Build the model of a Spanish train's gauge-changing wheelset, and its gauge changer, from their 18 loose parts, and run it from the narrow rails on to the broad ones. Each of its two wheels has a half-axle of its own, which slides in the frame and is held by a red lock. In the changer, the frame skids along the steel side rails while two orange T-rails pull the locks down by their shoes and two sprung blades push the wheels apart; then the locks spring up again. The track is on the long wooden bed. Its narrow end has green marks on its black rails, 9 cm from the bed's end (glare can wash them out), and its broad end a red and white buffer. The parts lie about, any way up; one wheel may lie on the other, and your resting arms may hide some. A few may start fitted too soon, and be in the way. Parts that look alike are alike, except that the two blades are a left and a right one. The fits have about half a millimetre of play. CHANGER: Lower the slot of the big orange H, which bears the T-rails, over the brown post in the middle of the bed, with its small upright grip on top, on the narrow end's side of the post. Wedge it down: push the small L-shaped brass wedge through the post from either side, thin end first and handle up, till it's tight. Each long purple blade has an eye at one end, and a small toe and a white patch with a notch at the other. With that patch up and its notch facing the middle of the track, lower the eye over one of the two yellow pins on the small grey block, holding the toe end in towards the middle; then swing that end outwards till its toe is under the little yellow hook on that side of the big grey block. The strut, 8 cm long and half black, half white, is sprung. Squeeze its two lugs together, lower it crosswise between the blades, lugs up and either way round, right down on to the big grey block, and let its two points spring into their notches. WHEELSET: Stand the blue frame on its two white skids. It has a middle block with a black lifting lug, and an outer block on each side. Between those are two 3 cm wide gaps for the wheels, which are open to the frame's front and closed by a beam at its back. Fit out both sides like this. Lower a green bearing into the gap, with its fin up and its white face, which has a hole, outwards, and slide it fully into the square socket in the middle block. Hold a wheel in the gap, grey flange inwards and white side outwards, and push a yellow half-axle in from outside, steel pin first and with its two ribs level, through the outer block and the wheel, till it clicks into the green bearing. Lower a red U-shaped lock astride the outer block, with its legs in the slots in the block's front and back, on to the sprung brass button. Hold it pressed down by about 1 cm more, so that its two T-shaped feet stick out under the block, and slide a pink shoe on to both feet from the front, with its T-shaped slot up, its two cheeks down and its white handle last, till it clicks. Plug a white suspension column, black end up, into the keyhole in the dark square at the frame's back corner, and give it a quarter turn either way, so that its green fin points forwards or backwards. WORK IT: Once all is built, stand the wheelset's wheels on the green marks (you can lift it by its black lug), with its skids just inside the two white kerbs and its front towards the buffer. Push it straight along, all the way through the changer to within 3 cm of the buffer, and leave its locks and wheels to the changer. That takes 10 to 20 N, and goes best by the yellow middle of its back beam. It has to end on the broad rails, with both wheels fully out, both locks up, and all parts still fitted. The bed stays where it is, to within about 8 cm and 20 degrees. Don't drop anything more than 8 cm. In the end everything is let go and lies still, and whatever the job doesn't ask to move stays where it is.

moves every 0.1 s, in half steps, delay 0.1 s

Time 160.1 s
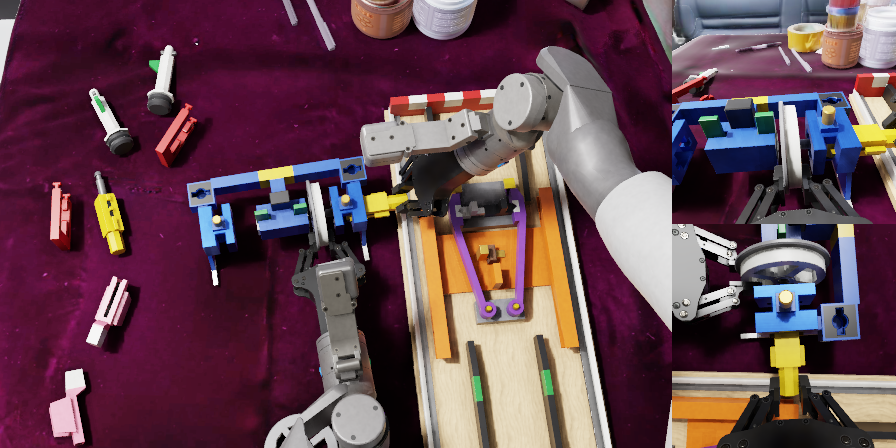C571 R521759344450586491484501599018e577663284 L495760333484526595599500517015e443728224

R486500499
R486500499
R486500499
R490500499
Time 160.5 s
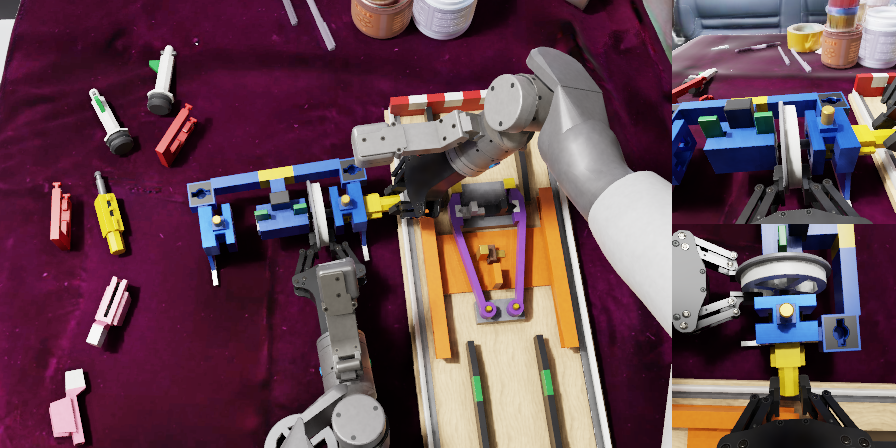C571 R519759344450586491484501599018e576663284 L496760333484526595599500516015e443728224

R496500500
hold
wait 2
L496500500500500500514
L494500500500500500510
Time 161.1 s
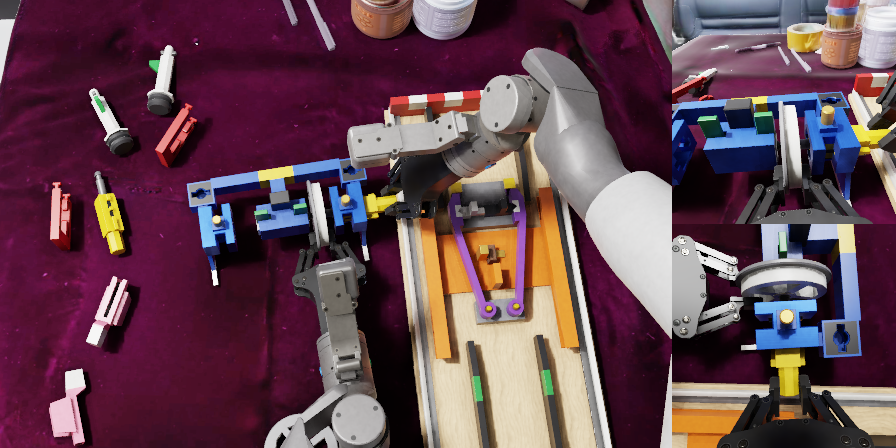C571 R518759343450586491484501599018e576663284 L496760333484526595599500516015e443728224

R494498498 L494500500500500500508
R488498497
R490498497
R488498497
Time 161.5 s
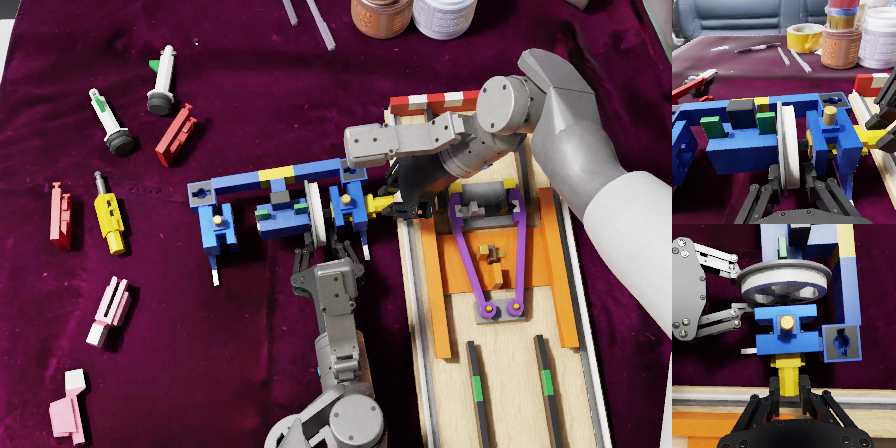C571 R517759343450586491484501599018e575663284 L495760333485526595599500516024e443728224

R486498497
R488498497
R488498499
R486498497
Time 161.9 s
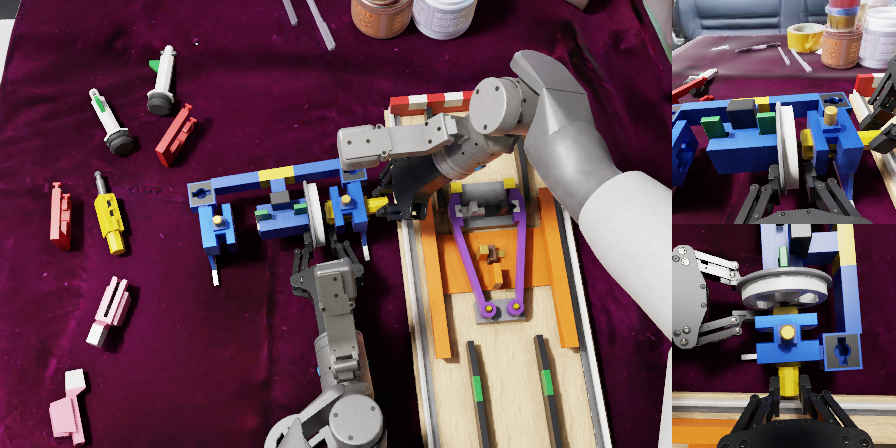C571 R515759343450586491484501599018e575663284 L495760333484526595599500516024e443728224

R486498497
R488498499
R486498497
R486498497
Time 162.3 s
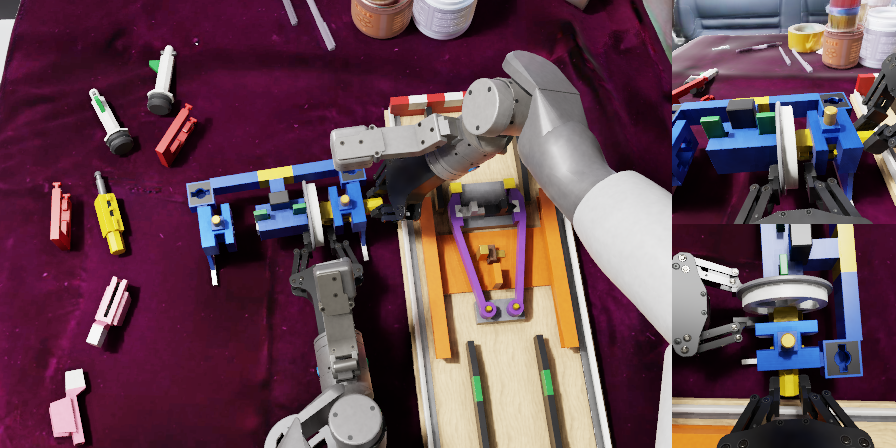C571 R514759343451586491485501599018e574663284 L495760333484526595599500516024e443728224

R490498497
R492498497
R492498497
R492498497
R492498497
R492498497
R492498497
R492498497
R496500498500500500517 L500500498
R500500500500500500517 L498500498
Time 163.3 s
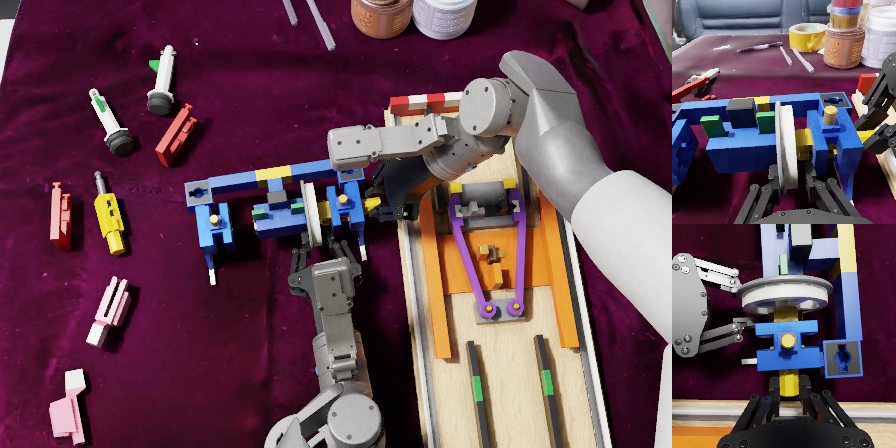C571 R513759343451587492485501599019e574662285 L494760334484526595599500517023e443728224

R500500500500500500514
hold
R514476503502500500500 L501496476498502502500
R528450504506500500500 L505490452496504504500
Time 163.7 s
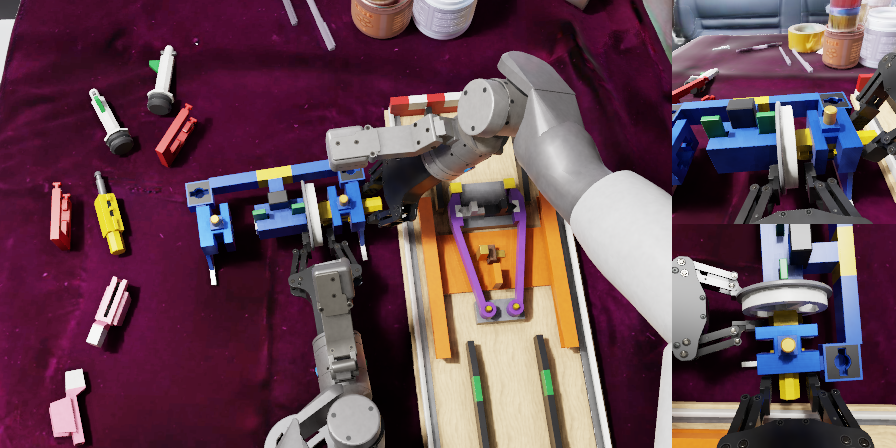C571 R513758343450586491485501599034e575661284 L495760333485526595599500516023e442728223

R521430509518500503500 L505492454491512509500
R502426506528498504500 L502496466487520513500
R496442498524498504500 L495496480489516513500
R484446497524498504500e549470477 L495496480489516513500e473496480
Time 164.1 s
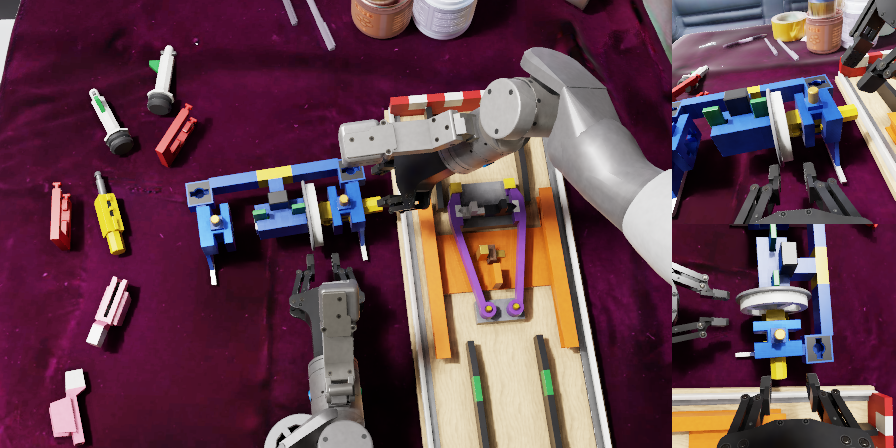C571 R515745344448586504485487598034e585651281 L496759325492532594600507506023e436727219

R474442498528498504500e547476475 L497496476487520513500e467494480
R470446496522498505500 L491498481489514511500
R460460496524498504500 L491496483489516513500
R444468497530498504500 L495498478485520515500
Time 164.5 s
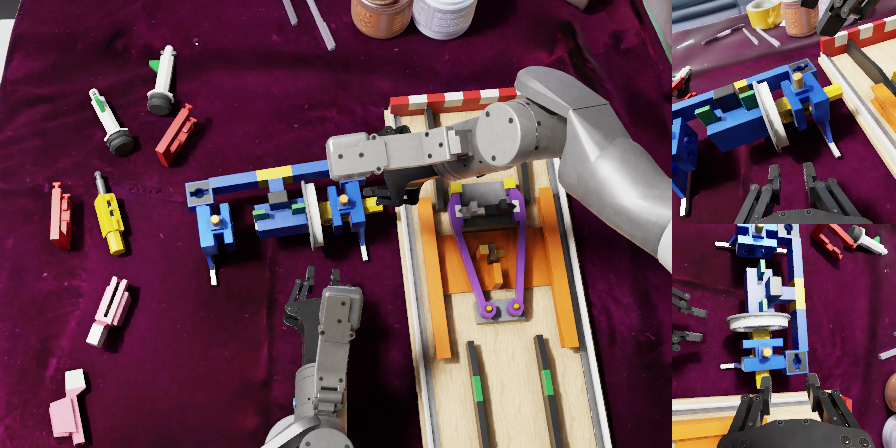C571 R510735345446582519486469594034e593646278 L496759320502540592598516491023e429726216

R451476491522498505500 L493496482489516513500
R447488493522498505500 L495494482491516513500
R438498500528498504500 L495498478487520515500
R441504490522496503500e489530509 L493496482489516511500
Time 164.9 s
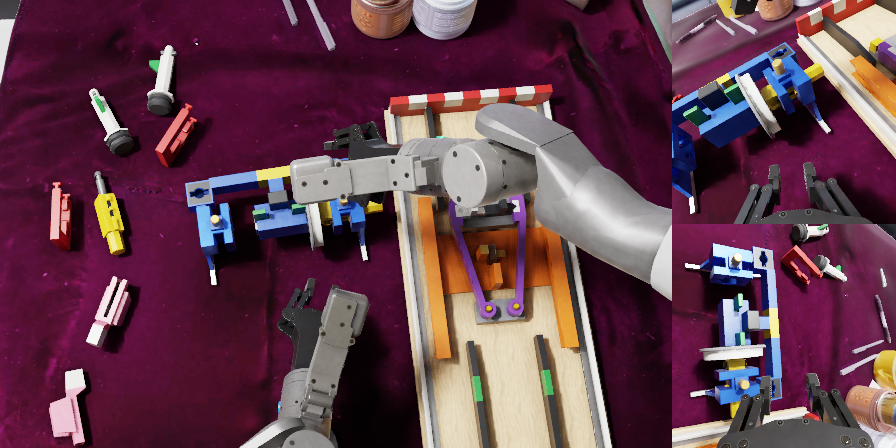C571 R501730346444576533488452587034e593645277 L496759316509548587595523478023e424724217

R441506490522498503500e487536509 L493494482489518513500
R432502494526500506500 L493496476485524517500
R451506487516498503500 L491492489491516511500
R483508489 L493492488491516511500
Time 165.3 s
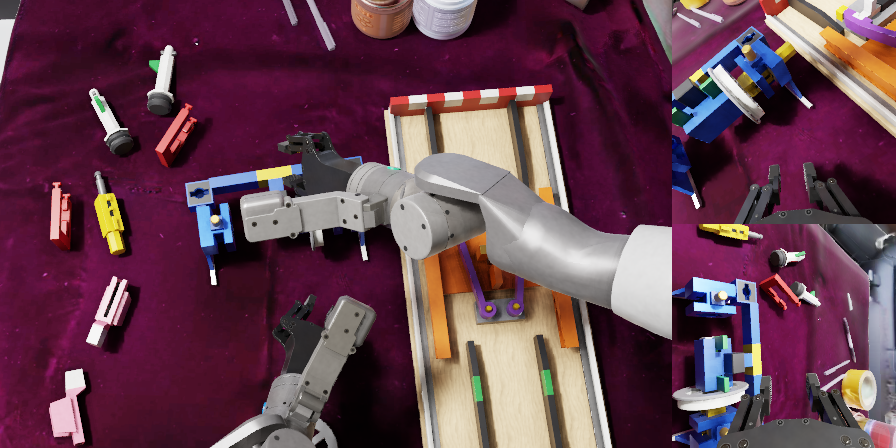C571 R487730345441565547488435575034e589651280 L496759310517560578586529459023e417722219

L493496478485522517500
L491494477485526519500
L493492476483526519500
L491492477483526519500
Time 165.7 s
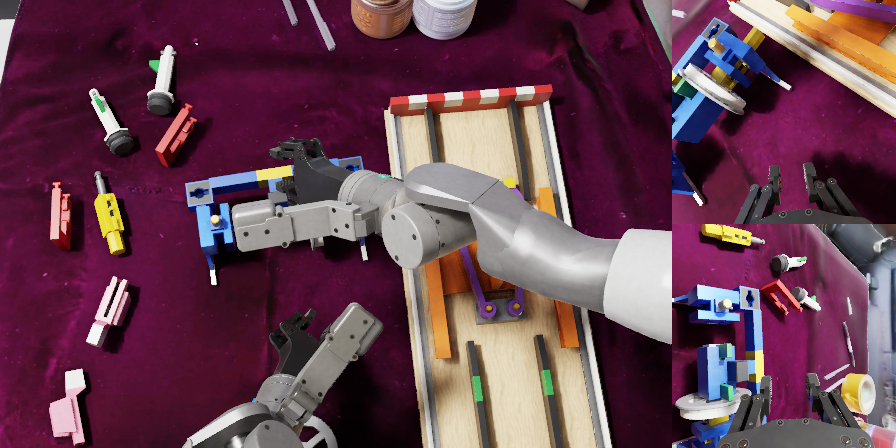C571 R485731345441565548488434574034e589652280 L495759304522571566574532441023e412719225

L493490478485526519500
L491494477485528521500
L489490485487530521500
L487490487487528521500
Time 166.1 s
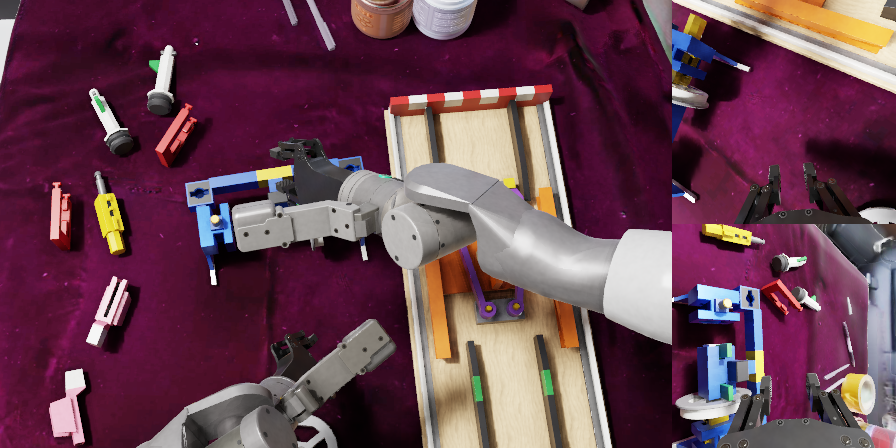C571 R485731345441565548488434574034e589652280 L495760296525584549556529422023e406711240

L489488487489528521500
L489490487487528521500e499406608
L489492487487528521500e508402600
L489492491489528521500
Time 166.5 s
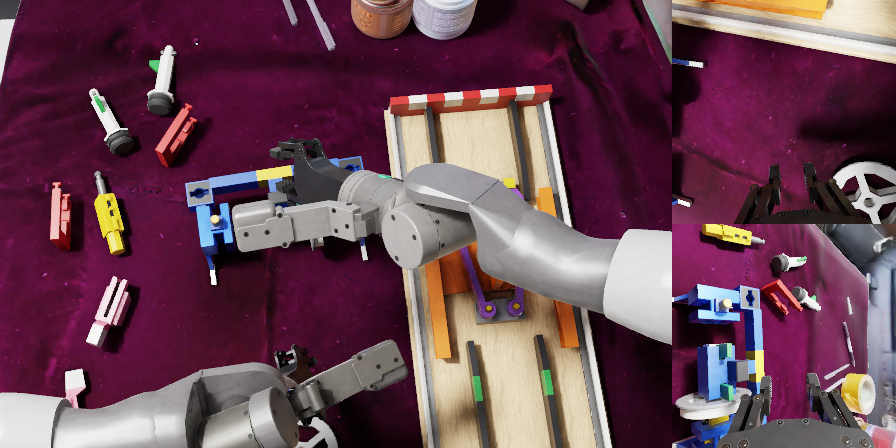C571 R485731345441565548488434574034e589652280 L494759289521592532535523409023e403694262

L491494485487528521500
L491496483485528521500e539402574
L491496485485528521500e546400567
L492496502495516512500
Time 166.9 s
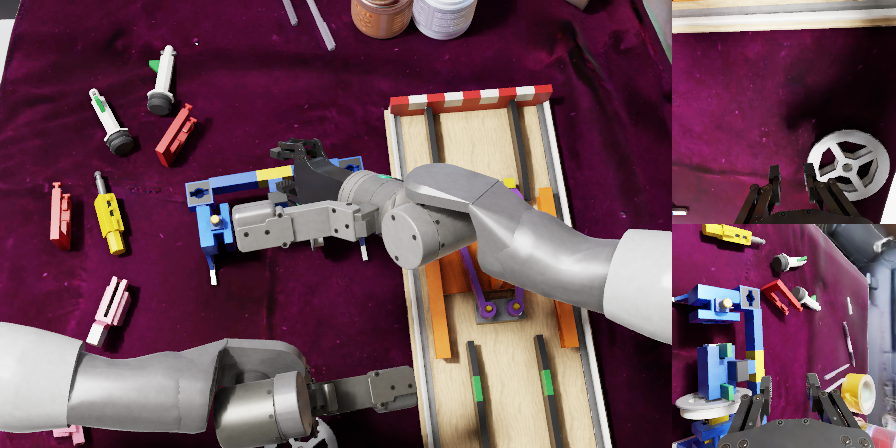C571 R485731345441565548488434574034e589652280 L493759282513598515512513402023e409677277

L496496502497514510500
L495500490491516511500e534452526
L498498492493516510500e538448528
L496498504499510508500
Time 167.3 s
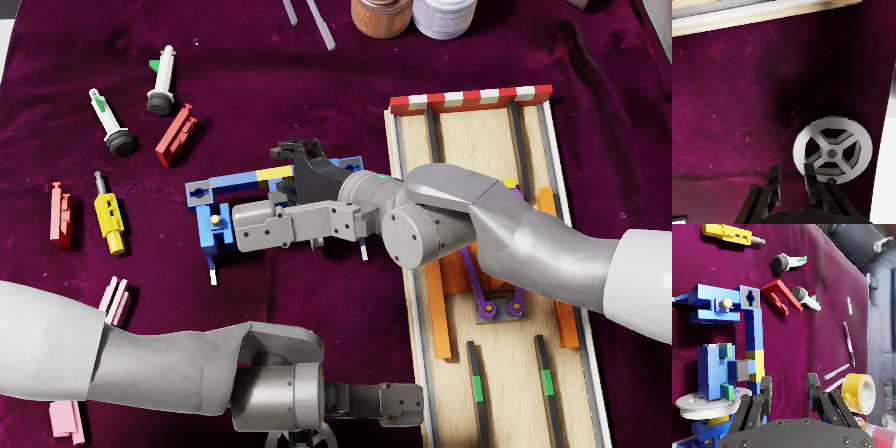C571 R485731345441565548488434574034e589652280 L492759278507600506499506400023e415667284

L498502504498506506500
L498506500496508506500e529462514
L500508498496508506500e537452518
L498508506498510506500
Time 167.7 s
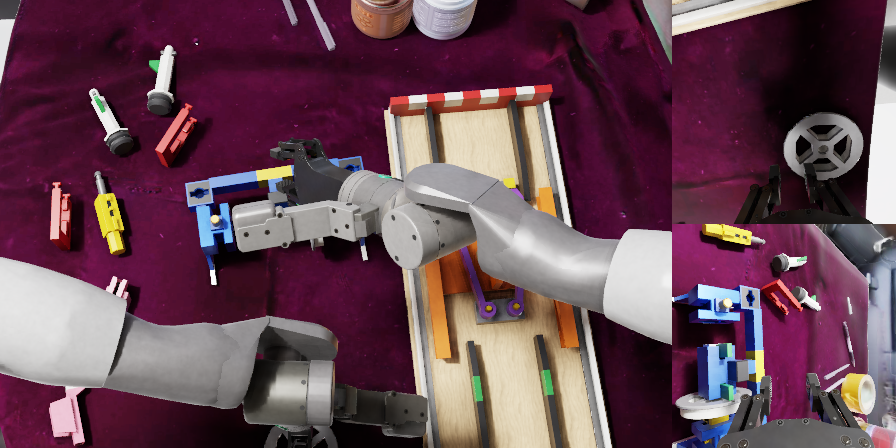C571 R485731345441565548488434574034e589652280 L492760277502600502492502400023e421661287

L498508504498508504500
L498502506e518476507
L500500506e514478505
L501498510
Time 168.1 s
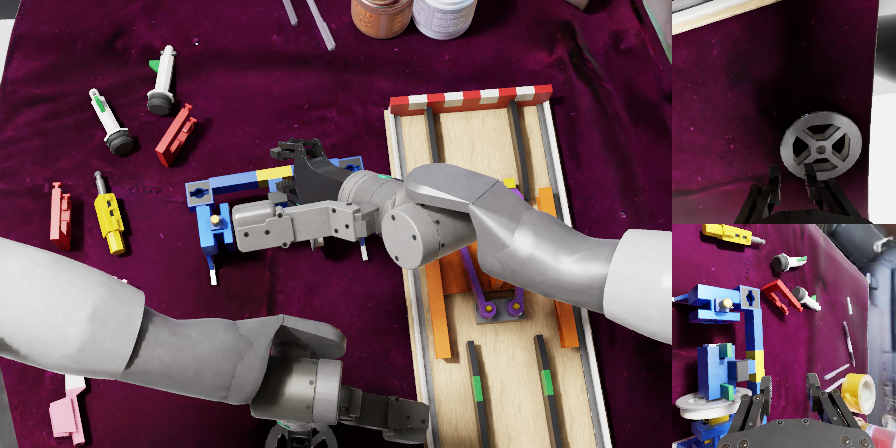C571 R485731345441565548488434574034e589652280 L491762276500600500488500401023e425656289

L502498506
L502498506
L502498506
L502498506
L502498506
L502498506
L502498506
L500500504
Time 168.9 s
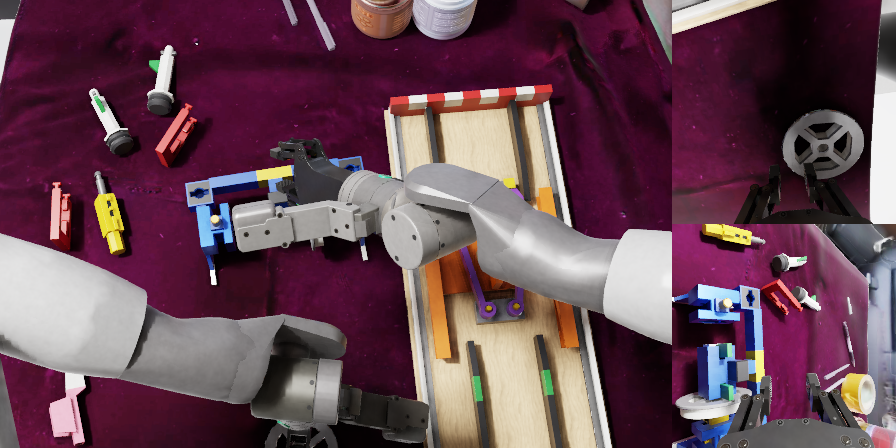C571 R485731345441565548488434574034e589652280 L491761276500600500488500401023e426655289

L500500504
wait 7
L500516500
L500530500
L498534496e529494508
L498528496e535482508
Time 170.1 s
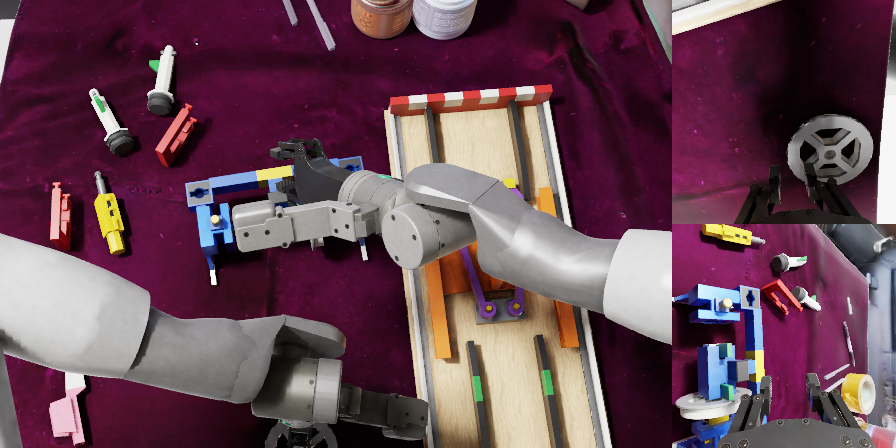C571 R485731345441565548488434574034e589652280 L492765277501600500488500401023e427656289

L494520502
L496518500
L498516498
L498516498e518494503
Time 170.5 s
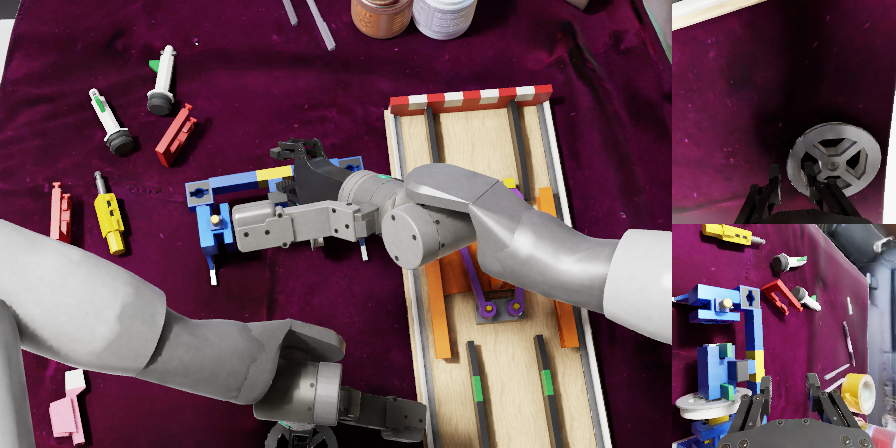C571 R485731345441565548488434574034e589652280 L492769277500600501488501401023e431654290

L498516498e520494505
L498514500
L498508500
L500504498
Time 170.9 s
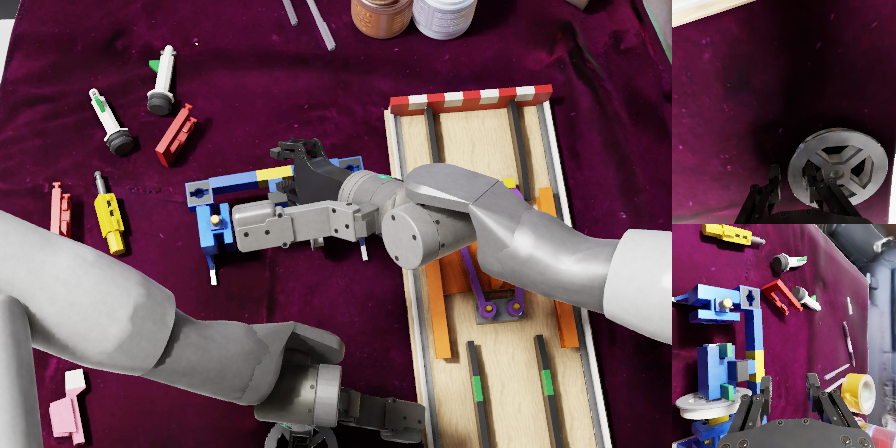C571 R485731345441565548488434574034e589652280 L491772277500600501488501401023e433654290

hold
hold
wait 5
R500500500500500500494 L498500500500500500477
R500500500500500500494 L498500500500500500477
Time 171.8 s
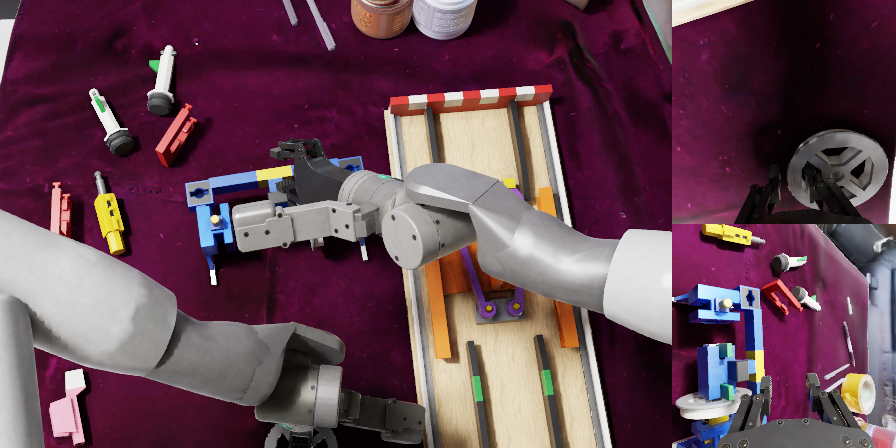C571 R485731345441565548488434574033e589652280 L491772277500600501488501401019e434654291

L500500500500500500487
L500500500500500500488
L500500500500500500488
hold
R530498504492508504500 L498476502
R559494508484516507500 L498452504498498500490
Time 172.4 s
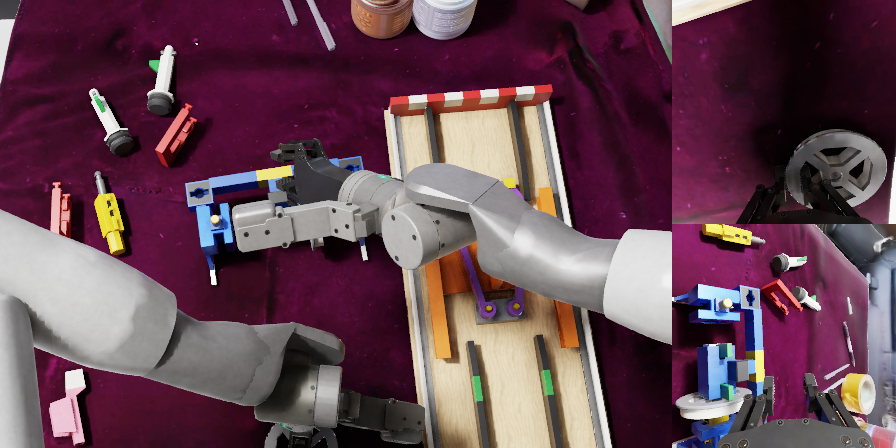C571 R486731345441565548489435575028e589652280 L491771277500600500488500401014e433653290

R557494510486514505500 L502452506
R549490507488512505500 L499452524500494500490
R555490507486514507500 L492446539496490500490
R561490510484516507500e540508473 L491442553498490500490e485436487
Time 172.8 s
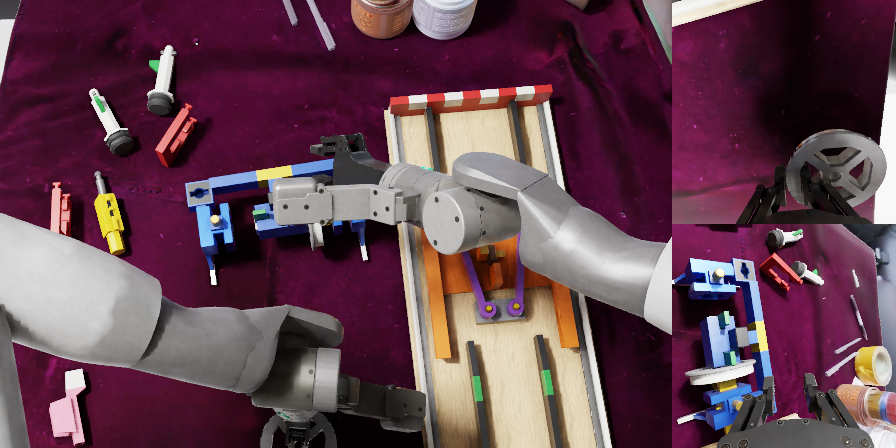C571 R498731346444568547500443582028e596651276 L490762279499600498491498400014e431647289

R538492506490510505500e527510482 L495462540502494500490e499448490
R536494506490512505500 L493464543500494500490
R548494505486514505500 L489458547496490500490
R561492510486516505500 L488450565500488500490
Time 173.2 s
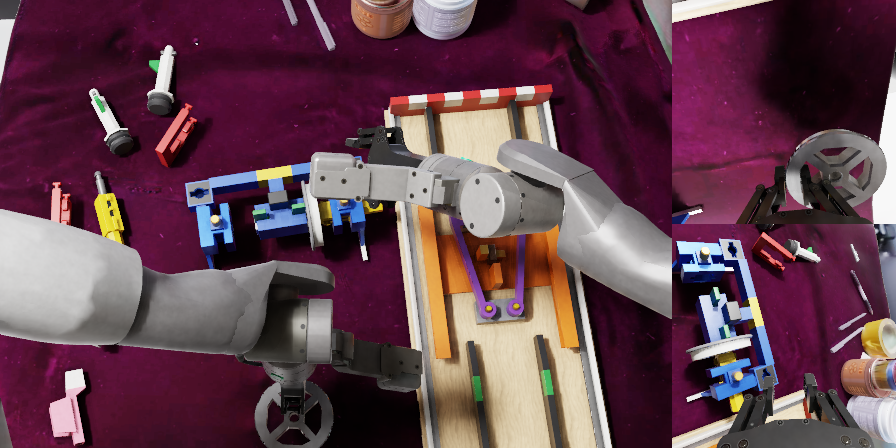C571 R508730347446570546509450586028e602652272 L489754287499600495496495400014e429638287

R539492508492510504500 L493466543500492500490
R541492509490512505500 L493466543500492500490
R551492509486514505500 L489458549496492500490
R565488514486516505500e528508474 L486450563498490500490
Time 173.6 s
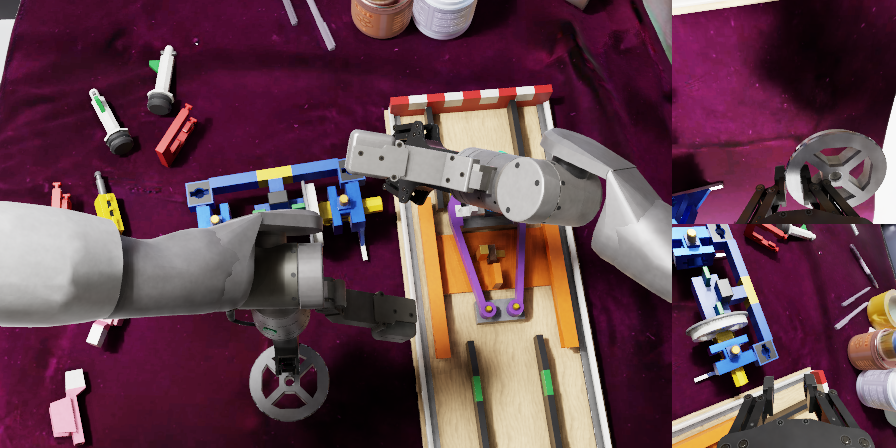C571 R517729348448573544518459589028e607652268 L487746295500600493502493400014e427632285

R541490509492512504500e519510481 L491468545500492500490
R541494509492512504500 L491468543500492500490
R550494505486514505500 L489458549496490500490
R563492512484518505500 L488450563498488500490
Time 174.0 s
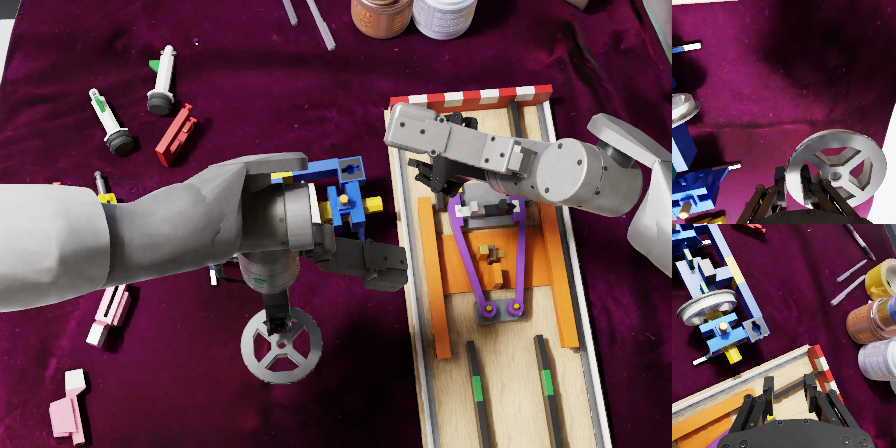C571 R527728349450575543528467590028e611652265 L485739304500599490509490401014e427628283

R541490511492512504500 L493468543500492500490
R541490509492510504500 L491468541500494500490
R553490507486514507500 L489458549498492500490
R547490511490512505500e513508485 L491464549500492500490
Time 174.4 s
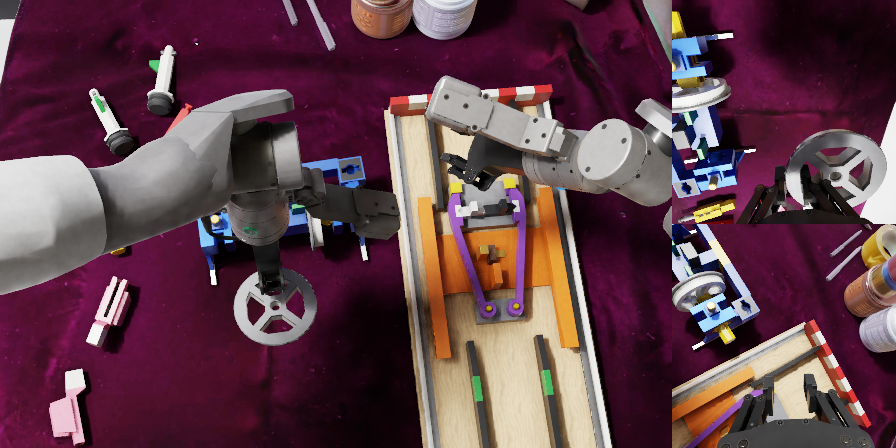C571 R537727351451577541537476590028e613652261 L483731313500599488514488402014e428624282

R520520495508502500500e517524479 L497484522
R501552478522494497500 L498496504e492508502
R496560466518492497500 Le488510503
R494558462518492497500
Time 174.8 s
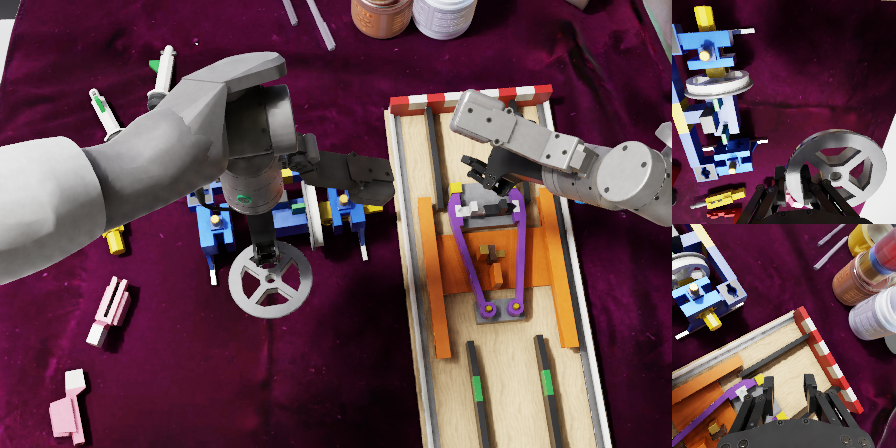C571 R541732350452574547538468587028e617656257 L482728318500599488517488402014e429623282

R492560462522492497500
R492562460518492497500
R479550453518492497500
R467538448522490495500
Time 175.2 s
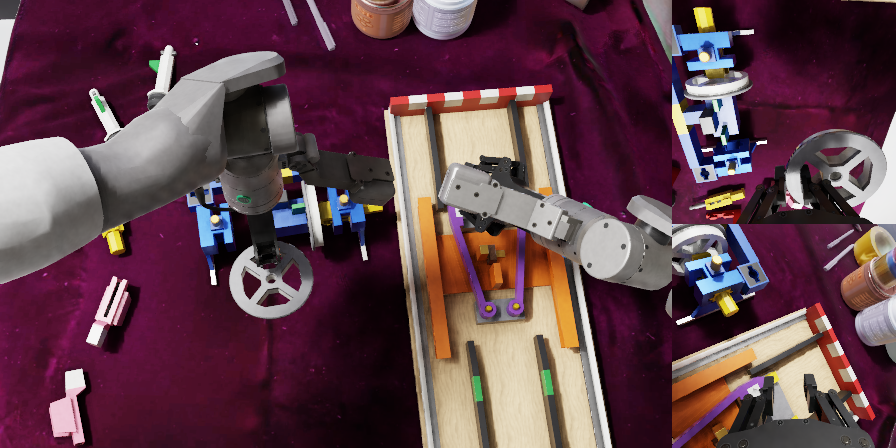C571 R540743344452567557532453582028e619661254 L482728318501599488517488402014e428624282

R463534446518490497500
R459522446518492497500e503532486
R452514445522492495500e501534486
R451510447520492499500
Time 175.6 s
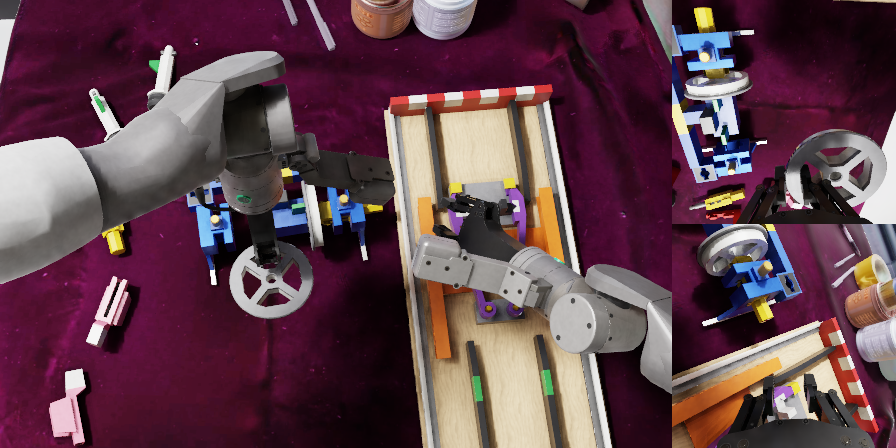C571 R533748335451559564525439575028e619666251 L482728318501599488517488402014e428624282

R451508449520490497500
R449504447522490495500
R449502447518490497500
R449500447520492497500
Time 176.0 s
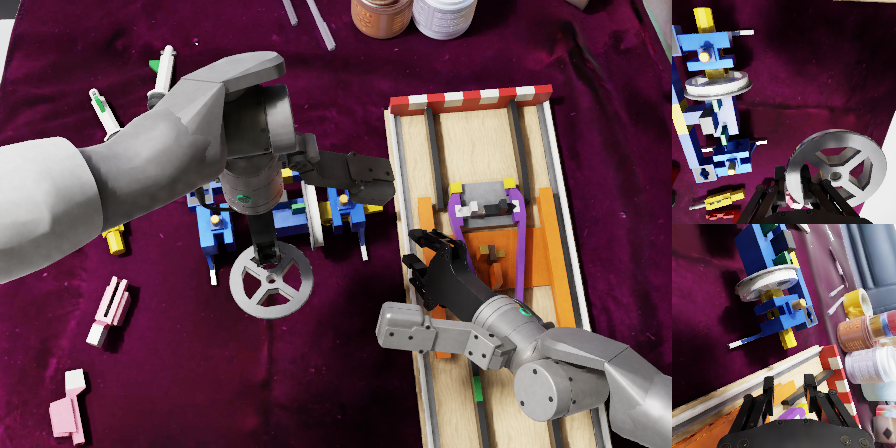C571 R524748327449550570519427566028e618670251 L482728318501599488517488402014e428624282

R447496447524492497500
R449498447518490497500
R455490447518490497500
R455478447524490497500e488532497
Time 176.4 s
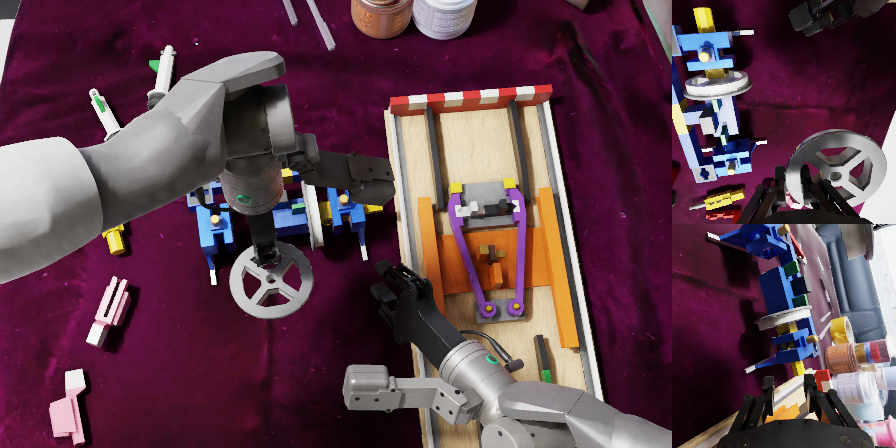C571 R513746316446539574512416553028e615676253 L482728318501599488517488402014e428624282

R457482449520492497500e488532497
R463474452518492497500
R465458452522490495500
R471460458520492497500
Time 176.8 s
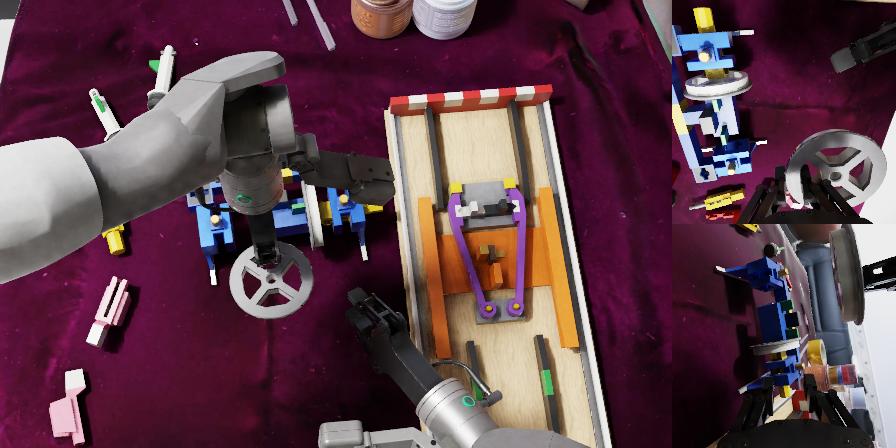C571 R506741307442528577506408538028e613681253 L482728318501599488517488402014e428624282

R476458463518492497500
R480460467518492497500
R484462473516494497500
R489470479512496497500
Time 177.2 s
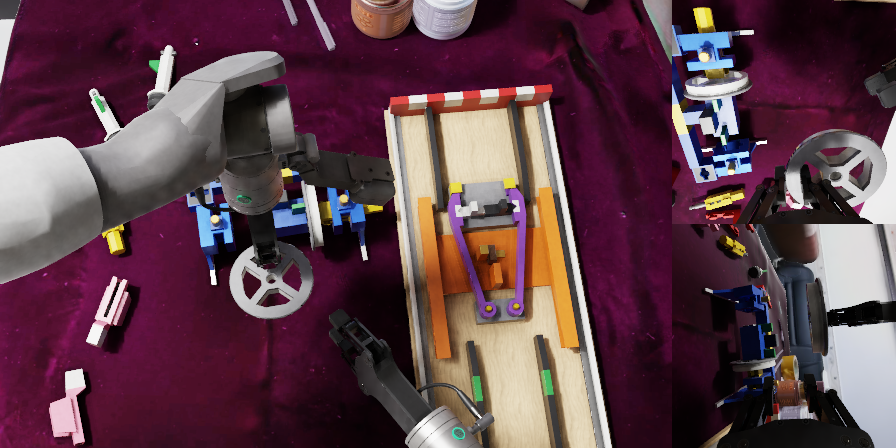C571 R501732300439519577501403525028e612682254 L482728318501599488517488402014e428624282

R489476485508496500500
R488482493508496500500e498506498
R486484497508498500500e496508498
R488490499504498500500
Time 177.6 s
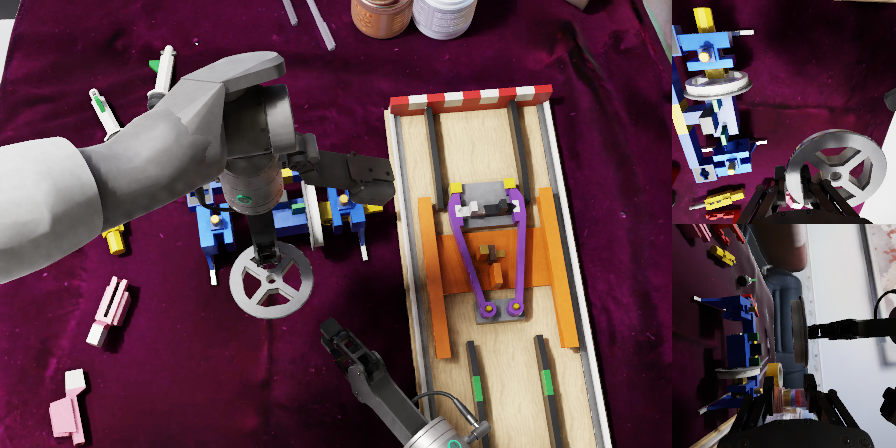C571 R499728297437514576500402518028e611682255 L482728318501599488517488402014e428624282

R488490499504498500500
R490488501506498498500
R490488499
R490488499504498500500
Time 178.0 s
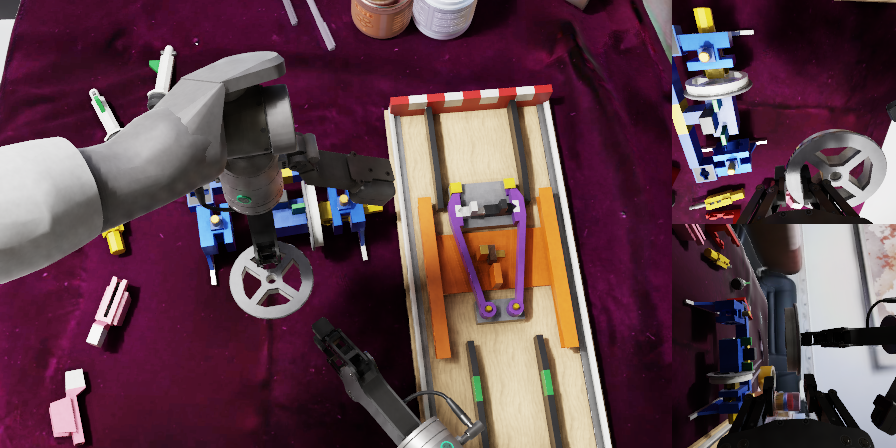C571 R497726297436512576499401515028e610683256 L482728318501599488517488402014e428624282

R492492499
R496498500
hold
hold
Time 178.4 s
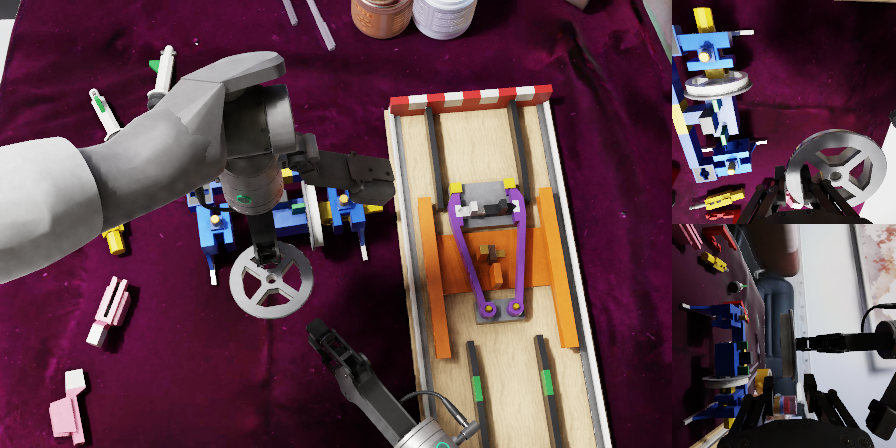C571 R496724296436511576499401513028e609683257 L482728318501599488517488402014e428624282

hold
R489502515
R480504527502502500500
R480502527
R483502521
R487504517
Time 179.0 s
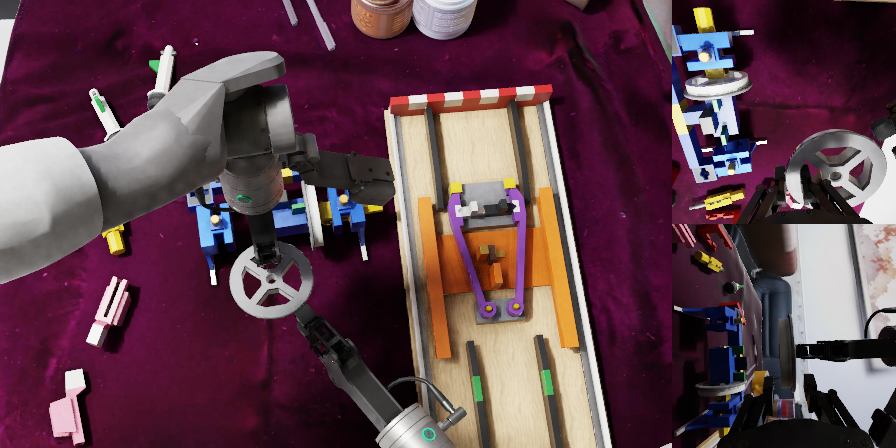C571 R492725301436510576499401512028e606684259 L482728318501599488517488402014e428624282

R489502515
R489502515
R489502513e494512498
R491502513e496512496
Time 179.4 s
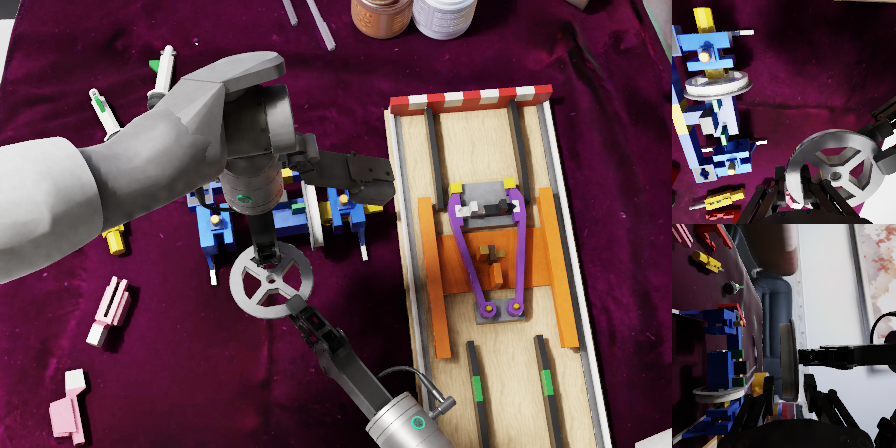C571 R490725303436510576499401512028e604685260 L482728318501599488517488402014e428624282

R493502510
R495502508
R496502504
hold
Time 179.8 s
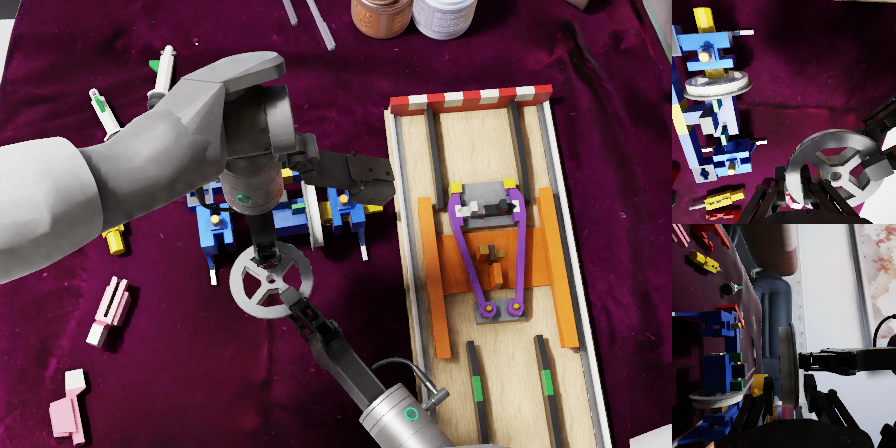C571 R489725305436510576499401512028e603686260 L482728318501599488517488402014e428624282

hold
hold
hold
R500500500498502502472
R500500500498502502472
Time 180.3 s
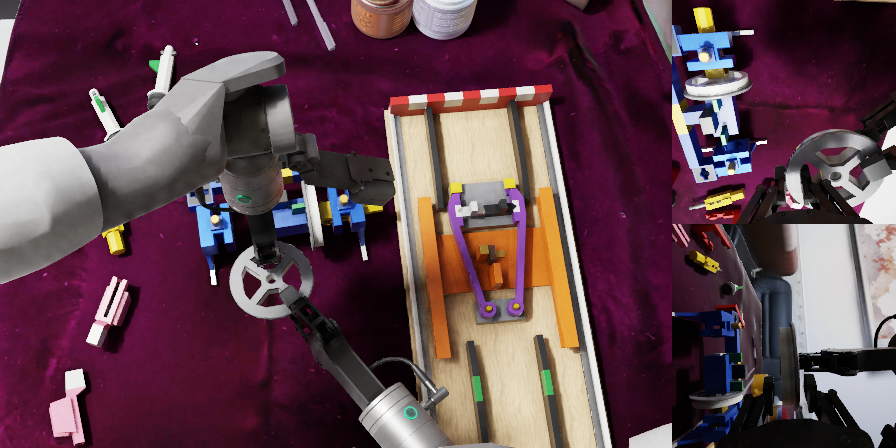C571 R489726305436510577499401512022e603686260 L482728318501599488517488402014e428624282

R500500498500500500484
R500500500500500500486
R500500500500500500486
R500500500500500500486
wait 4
L500500500500500500514
L500500500500500500512
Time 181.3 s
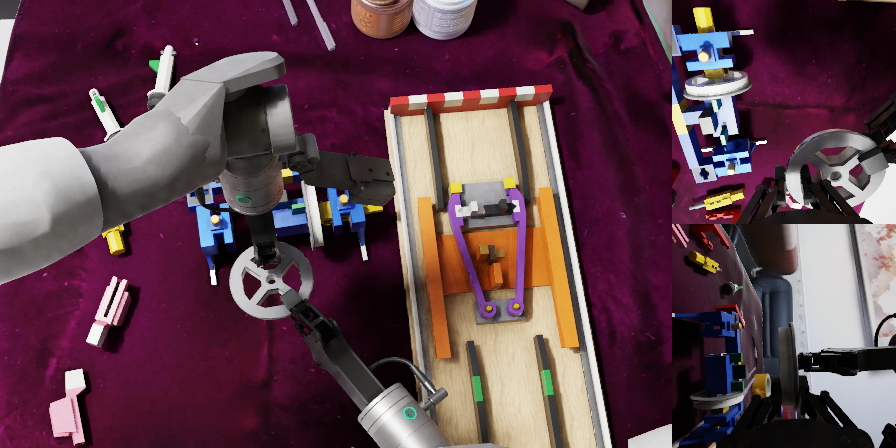C571 R489725305437510577500401513015e603687260 L482728318501599488517488402014e428624282

L500500500500500500509
hold
hold
hold
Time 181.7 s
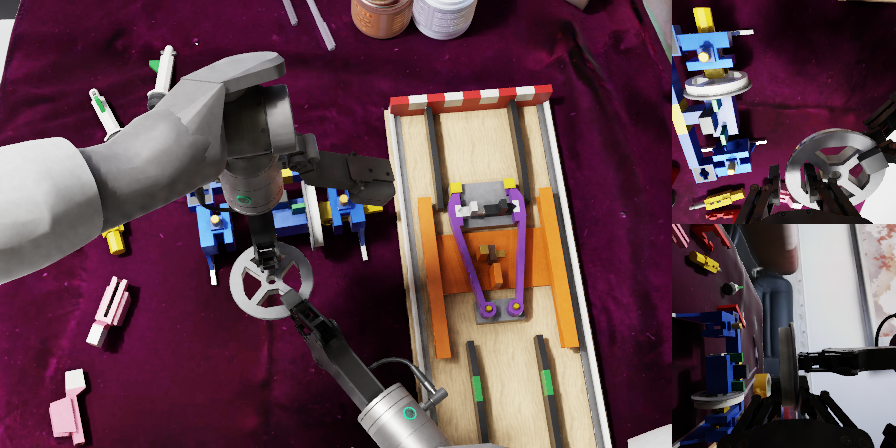C571 R489726305437510577500401513015e603687260 L482728318501599488517488402024e428624282

hold
L500494502
L500486502
L500482504
L498482504
R496506502491500513490 L497464508504496500500
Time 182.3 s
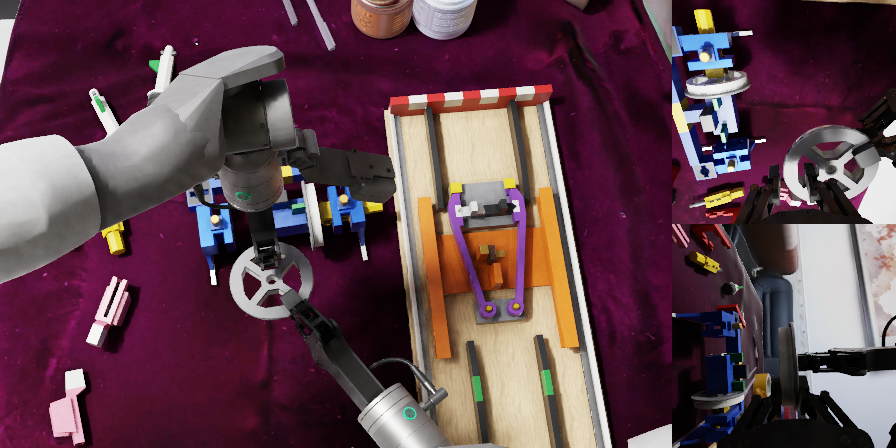C571 R489726305437510577500401513015e603687260 L482726318501599487517487402024e428622281

R490514507484500525490 L497448510504490498500
R491518511480502531490 L478454507509478491500
R491520513478502531490 L458470507513470489500
R491518511480506531490 L446486501511466487500
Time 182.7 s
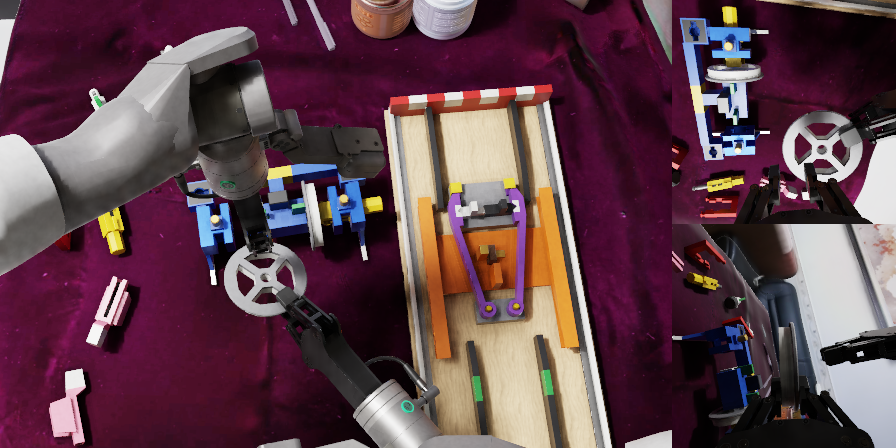C571 R486728307435508575517405525015e603691257 L479718320505600493528492404024e421620277

R491516513480508531490 L446494501513468487500
R489518509478508531490 L444500499513468489500
R491518511480508531490e482542469 L446500499511466487500e431508446
R489518509480512529490e478544467 L444498499513466487500e436506442
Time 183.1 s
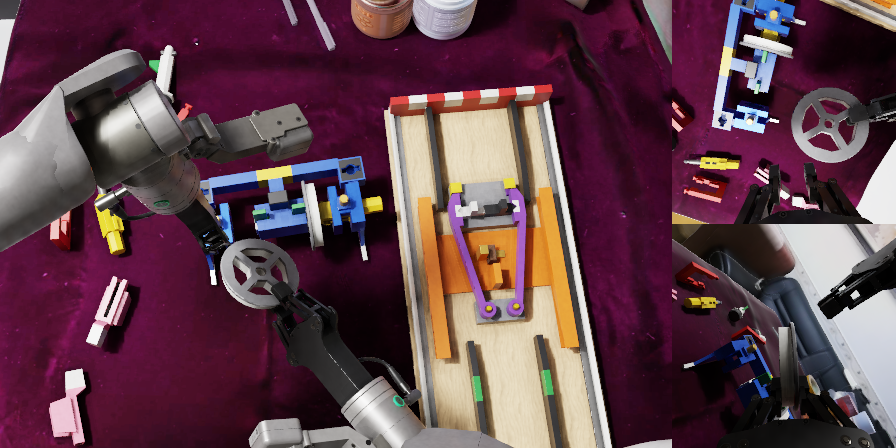C571 R484731309437504577539416537015e600698253 L468716321515599505550497413024e403625268

R491522511478514529490 L436498504513466489500
R489518509480514529490 L442502502513466489500
R491520511480516529490 L442504502513466489500
R489518509480516529490 L446512499513468487500
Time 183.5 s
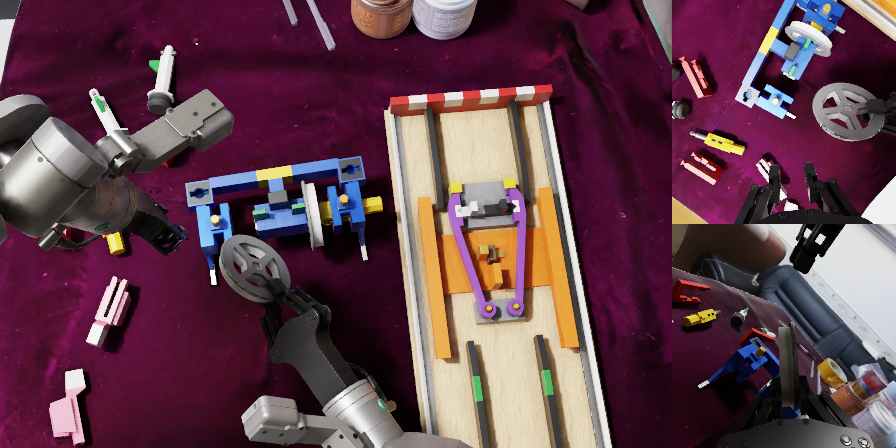C571 R482735311444504582559432543015e594706247 L455716322519596520570500429024e390629256

R489518509480516527490 L448520499513466487500e444568439
R491518511480518527490 L456534497511466487500e452576445
R491518511482520527490 L466542498511466485500
R491518509480520525490 L470550496511466487500
